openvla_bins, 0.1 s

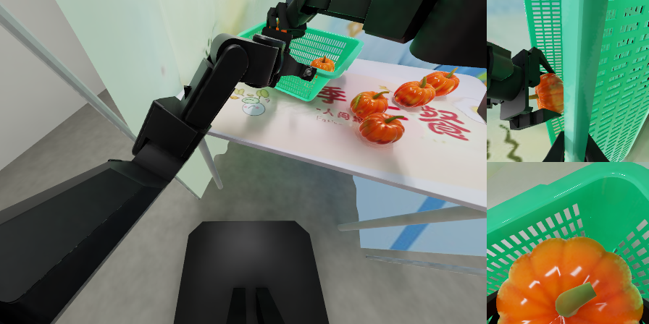R 117 -451 493, -38 -12 92, 90 -29 33, 83. L 95 -287 376, 39 -59 70, -20 69 70, 13. Base. Camera 288, 0 -50 -87

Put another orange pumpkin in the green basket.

129 136 138 126 129 128 198 128 128 128 128 128 128 22 128 128 128
